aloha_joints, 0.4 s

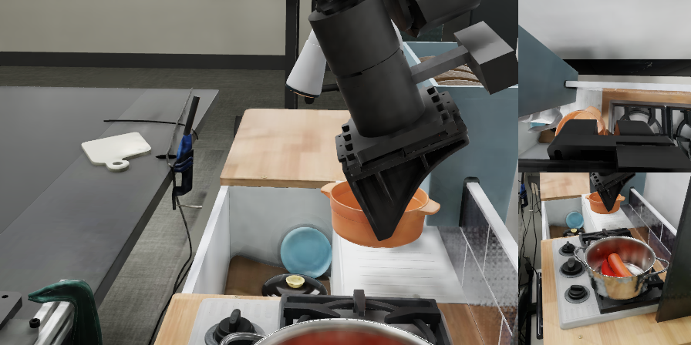R joints 14 99 74 -39 1 14, 362 100 86, 42 9 -90, 1 -100 -10, 4. Camera 291 -455 334, -6 94 -34, 100 6 0
[0.248, 1.727, 1.290, -0.688, 0.014, 0.253, 0.05]

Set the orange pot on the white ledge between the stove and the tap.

[0.280, 1.814, 1.209, -0.540, 0.074, 0.360, 0.00]
